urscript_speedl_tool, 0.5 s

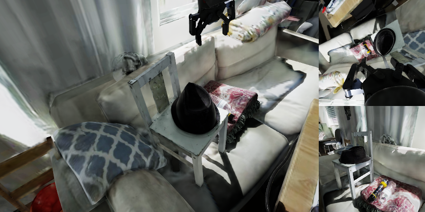R 164 243 570, 19 98 7, -94 20 -28, 88. Camera 842, -4 69 73, 100 6 0

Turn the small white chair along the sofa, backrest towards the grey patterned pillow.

speedl(in_tool([-0.041, 0.100, -0.004, -0.04, 0.03, 0.47]), a=5)
rq_move(0)
